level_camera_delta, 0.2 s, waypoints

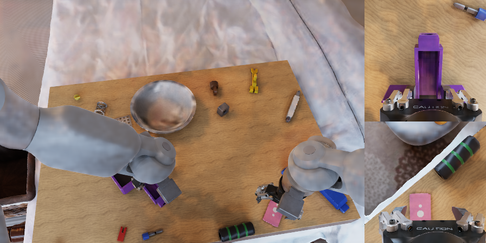R 256 833 225, -2 100 -3, -85 0 53, 81. L -110 845 316, -17 96 21, -77 0 -64, 42. Camera 977, 0 85 53, 100 0 0

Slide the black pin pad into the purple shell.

R506501496501498499501 L500500500500500500486
